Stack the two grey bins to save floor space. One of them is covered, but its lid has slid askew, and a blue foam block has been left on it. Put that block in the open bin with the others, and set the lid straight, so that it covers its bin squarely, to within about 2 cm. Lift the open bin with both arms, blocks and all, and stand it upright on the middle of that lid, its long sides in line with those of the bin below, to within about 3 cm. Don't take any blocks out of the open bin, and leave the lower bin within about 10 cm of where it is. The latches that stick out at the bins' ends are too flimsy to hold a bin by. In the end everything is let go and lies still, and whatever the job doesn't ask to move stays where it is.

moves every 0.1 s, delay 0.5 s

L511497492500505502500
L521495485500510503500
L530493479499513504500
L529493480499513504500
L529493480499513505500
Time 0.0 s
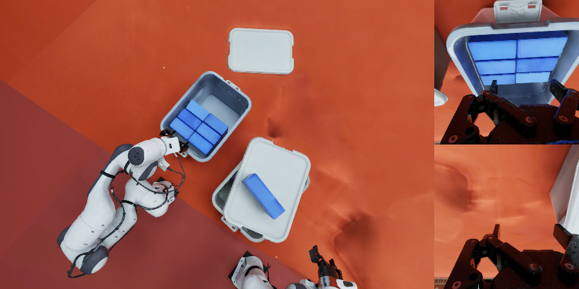C581 R625748162534586538424501565088e515708058 L454752302530588537424498565088e365709181

L528492480500513505500
L528493480500513505500
L529493479499512504500
L529493479499513504500
L529492480500513505500
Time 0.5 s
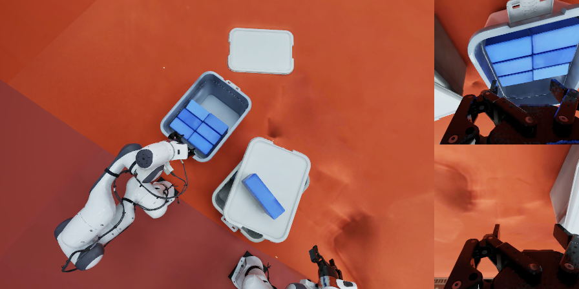C581 R625748162534586538424501565088e515708058 L467749292531590531441493580088e363706187

L528493480500513505500
L529493479499513505500
L529492480499513504500
L529492480499513504500
L529493479499513505500
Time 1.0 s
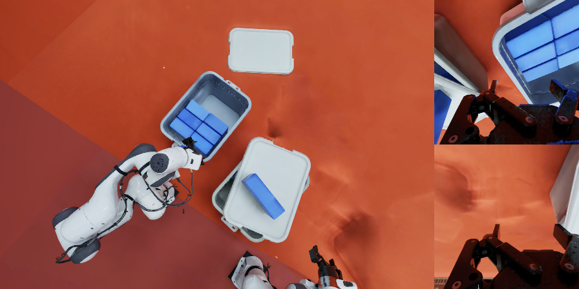C581 R625748162534586538424501565088e515708058 L482745282530592524462489592088e365700197

L528493479499513505500
L529492480500513505500
L528492480500513504500
L528493480500513505500
L529493480499513505500
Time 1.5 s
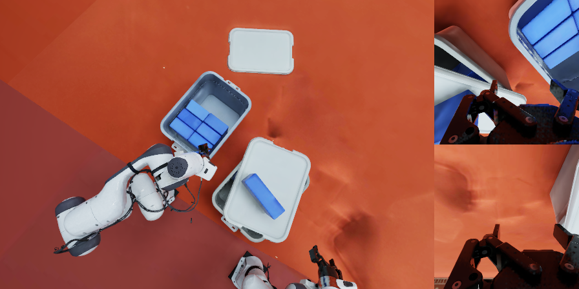C581 R625748162534586538424501565088e515708058 L497742271528595516487487598088e371692207

L529492479499512505500
L529492479499512504500
L528492480500512504500
L529493480500511504500
L529493480500511505500
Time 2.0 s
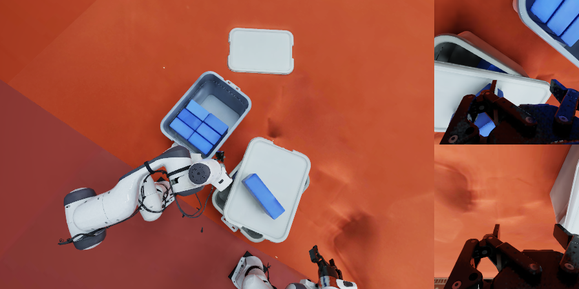C581 R625748162534586538424501565088e515708058 L511738260523597510512487598088e382686214

L529493479499511505500
L529493480499512504500
L529494480499512504500
L528495480500512505500
L529494479500513505500
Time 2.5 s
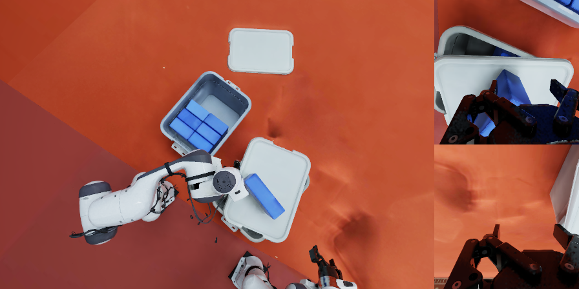C581 R625748162534586538424501565088e515708058 L525735251518598507532488594088e395682220

L530494480500513505500
L528495481500513505500
L517497490500508503500
L514498491500507503500
L513498491500508503500
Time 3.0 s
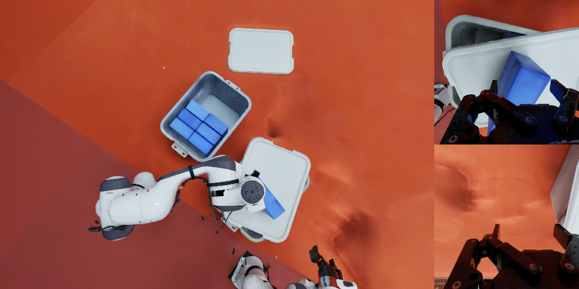C581 R625748162534586538424501565088e515708058 L541732238511599502555492583088e414681224

L517498488500508503500
L514500492501506503500
L508498495501505502500
L507497495501505502500
L508500495500504502500
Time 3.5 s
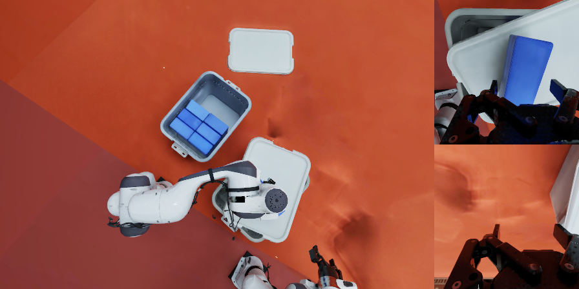C581 R625748162534586538424501565088e515708058 L551731231505600500569496572088e428683226

L508501496500503502500
L506499496500504501500
L505498496500504501500
L506500496500503501500
L505501498
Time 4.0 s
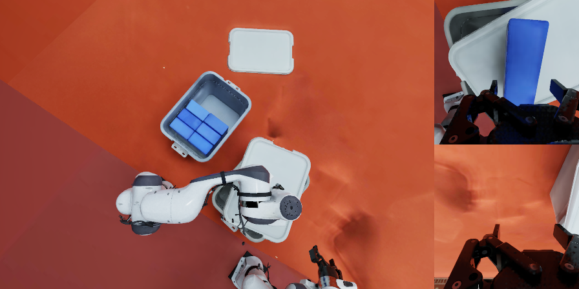C581 R625748162534586538424501565088e515708058 L556731228501600501576499565088e437686226

L502501499
hold
hold
hold
hold
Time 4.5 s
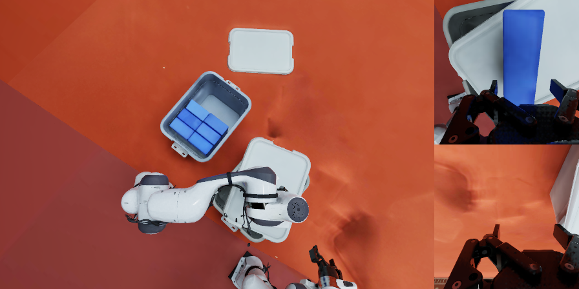C581 R625748162534586538424501565088e515708058 L559731226500600500579500561088e442688227

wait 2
L498511503501501500500
L497523505
L497529504
L499527503
L499522500
L500523500
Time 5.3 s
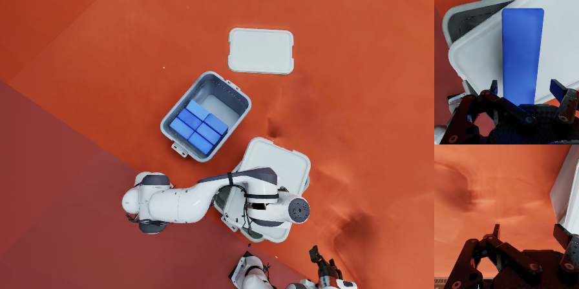C581 R625748162534586538424501565088e515708058 L559731226499600501579500561088e442688227

L500514500499501500460
L500504500499501500460
L500497500499500500460
L500499499499500500460
L500501499499500500460
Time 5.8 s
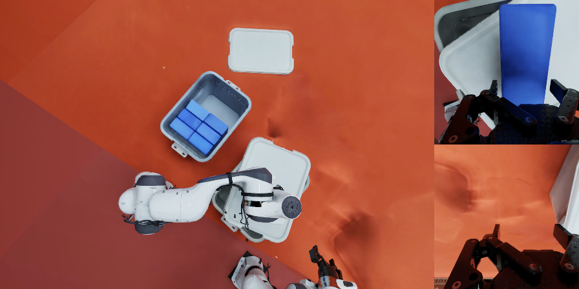C581 R625748162534586538424501565088e515708058 L558744227499600502580500560088e439686226

L500501500500500500460
L500493500500500500460
L500485500
L500472500
L500465499
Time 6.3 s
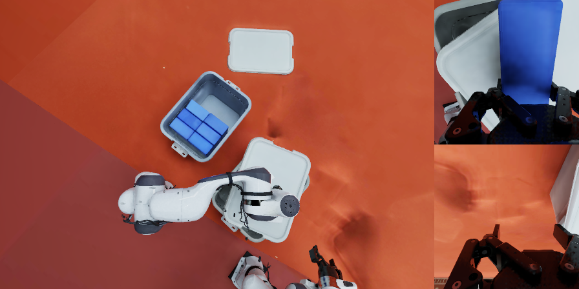C581 R625748162534586538424501565088e515708058 L558746227499600501580500560071e439686226

L501478499
L501493500
L501504501
hold
L500498501
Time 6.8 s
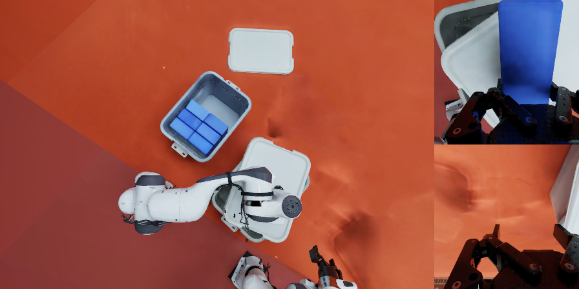C581 R625748162534586538424501565088e515708058 L558739227500600501580500560071e439686227

hold
hold
hold
hold
hold
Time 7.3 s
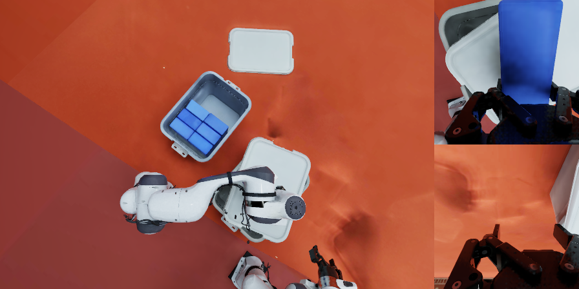C581 R625748162534586538424501565088e515708058 L558735227499600501580500560071e440687227

L496499512
L491499524500499500490
L486500533
L486500532499499499490
L488501529499498499490
L487501531
L487501531
L487500531499499500490
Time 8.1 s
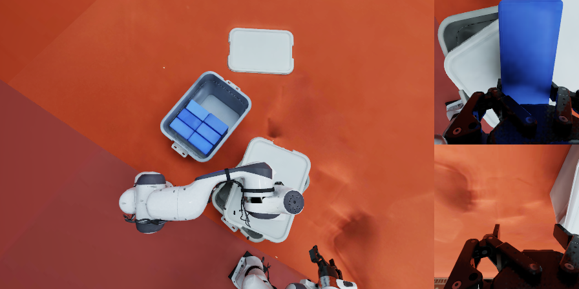C581 R625748162534586538424501565088e515708058 L555735236499600502579500561071e438686228

L487501531499498500490
L487501531
L487500531500499499490
L488500531
L487501531499499499490
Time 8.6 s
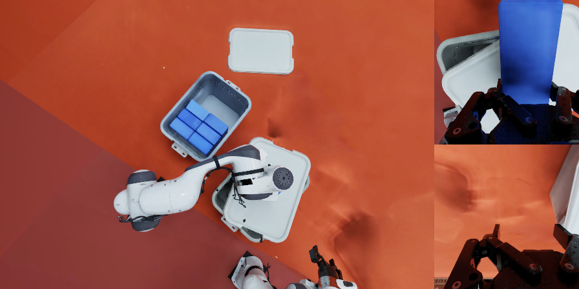C581 R625748162534586538424501565088e515708058 L549735252499600501577500563071e433685230

L487501532499498500490
L488501532
L488500531500499500490
L488501531
L488501532500499500490
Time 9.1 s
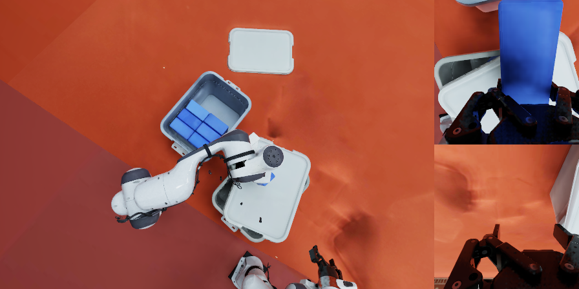C581 R625748162534586538424501565088e515708058 L542735269499600501576500565071e430684232

L488501532
L488501532500499500490
L488502532499498500490
L488502532
L489502532499499499490
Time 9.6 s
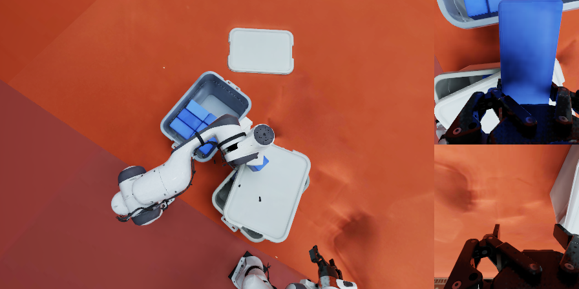C581 R625748162534586538424501565088e515708058 L536736286499600501574500568071e429684235

L489502531
L489503531500499499490
L489504532
L489503532500498500490
L489503532
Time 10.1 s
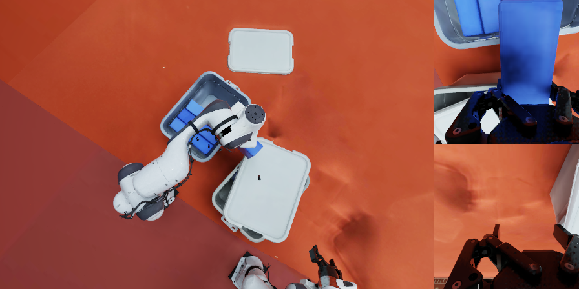C581 R625748162534586538424501565088e515708058 L529737303499600501572500570071e431685238

L489503532499499500490
L489504531
L488504531499499499490
L488503531
L489504532499498499490
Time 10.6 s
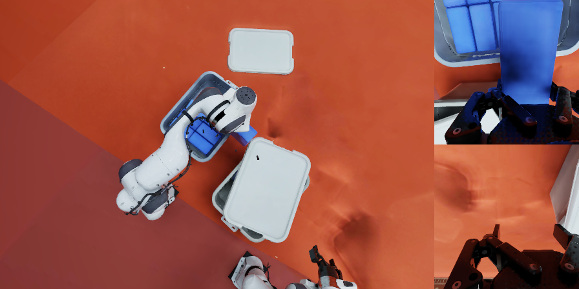C581 R625748162534586538424501565088e515708058 L523738320499600502569499572071e433687243

L490504532
L489505531
L488504531500499500490
L488504532
L490504531499499499490
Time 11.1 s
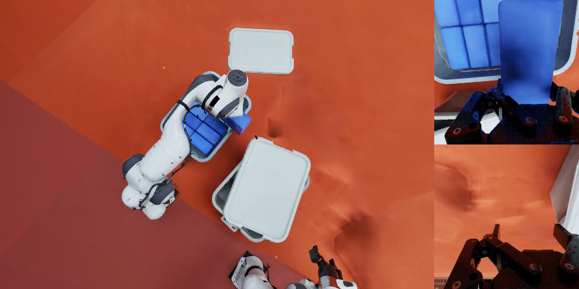C581 R625748162534586538424501565088e515708058 L517741337499600501567500574071e436690250

L494502518
L494501515499499499490
L495501514
L493503519
L495503514
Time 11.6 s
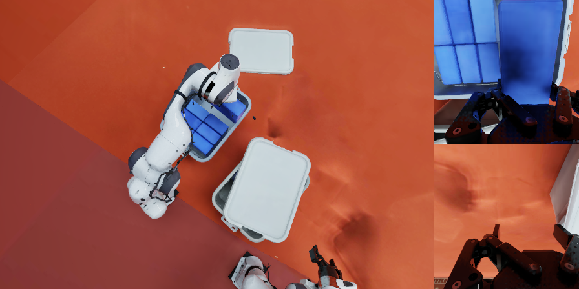C581 R625748162534586538424501565088e515708058 L511744353499600501566500575071e440695258

L497500509500499500490
L498499507
L497501509
L497502509
L497500507
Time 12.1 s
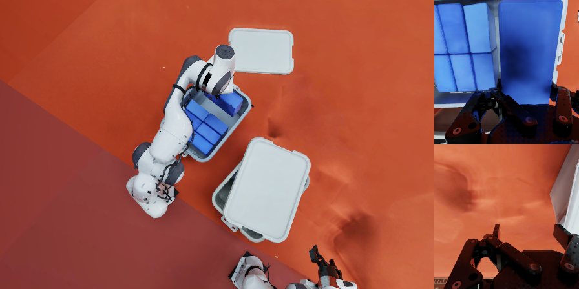C581 R625748162534586538424501565088e515708058 L508745361499600501565500576071e442699264

L497500506
L497501507
L499501504
L500500502
hold
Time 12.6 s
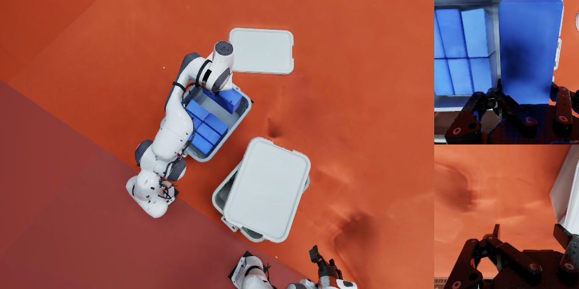C581 R625748162534586538424501565088e515708058 L507745365499600501564500577071e443702267

hold
hold
hold
hold
hold
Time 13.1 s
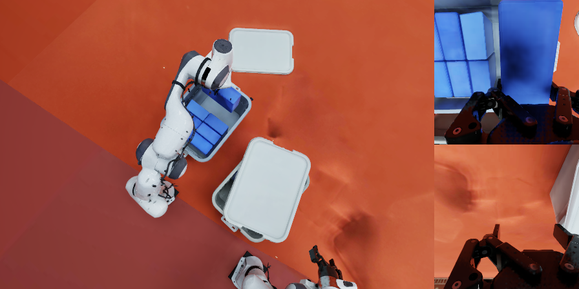C581 R625748162534586538424501565088e515708058 L506746367499600501564500577071e443703269

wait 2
L499511500
L499523500
L500533500
L500534500
L499532500
L499532500
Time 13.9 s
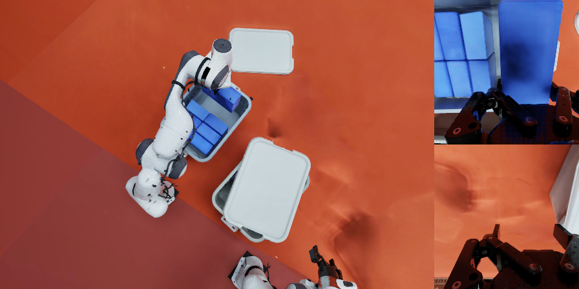C581 R625748162534586538424501565088e515708058 L506746367499600500564500577071e443702268

L499532499
L500532499
L499532499
L500532499
L500532499
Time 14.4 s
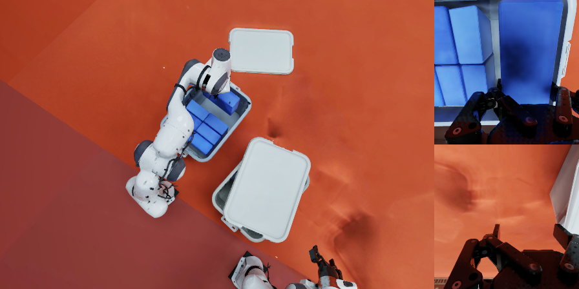C581 R625748162534586538424501565088e515708058 L506764367499600500564500577071e442701266

L500532500
L500533500
L500532499
L501532499
L501532499
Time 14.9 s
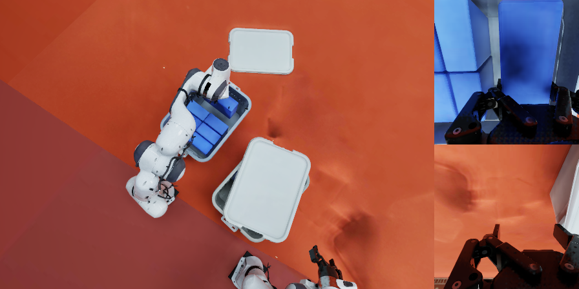C581 R625748162534586538424501565088e515708058 L506780367499600500564500577071e443701266

L501533500
L501532499
L501519500
L501515499
L501514499
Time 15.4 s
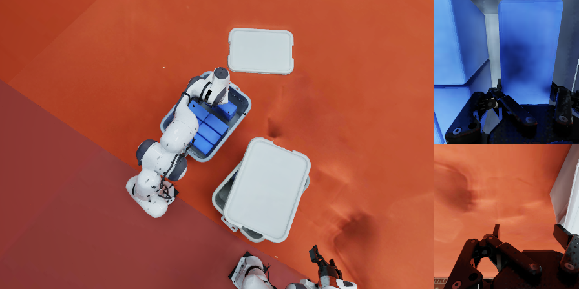C581 R625748162534586538424501565088e515708058 L505796367499600500564500577071e444702268

L500519499
L501515500
L501509499
L501507499
L501509499
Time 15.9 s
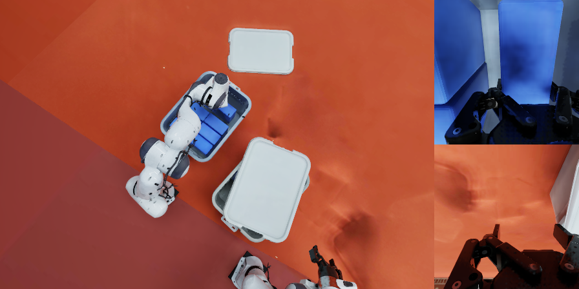C581 R625748162534586538424501565088e515708058 L505808367499600500564500577071e446705270

L500509499
L501507499
L501507499
L501507499
L501504499
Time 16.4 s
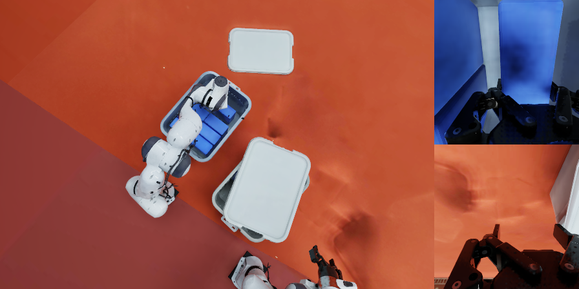C581 R625748162534586538424501565088e515708058 L506815367499600501564500577071e447707271

hold
hold
hold
hold
hold
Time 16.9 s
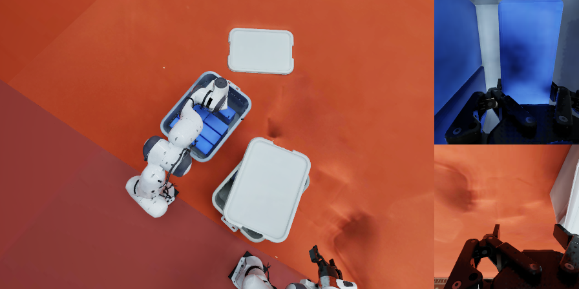C581 R625748162534586538424501565088e515708058 L506818367499600501564500577071e448708272

hold
hold
hold
hold
L499500500500499499517
L499499500500499499517
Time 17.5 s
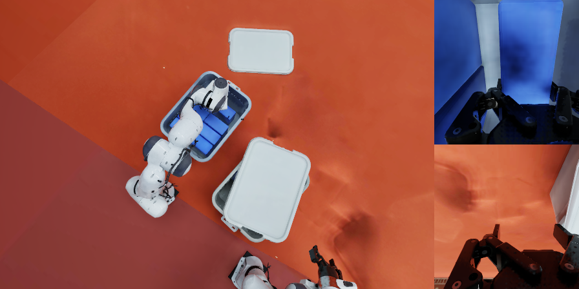C581 R625748162534586538424501565088e515708058 L506818367499600501564500577071e448708272

L500499500500500500517
L501499500500500500511
L500486500
L499471501
L499474500
L498475499
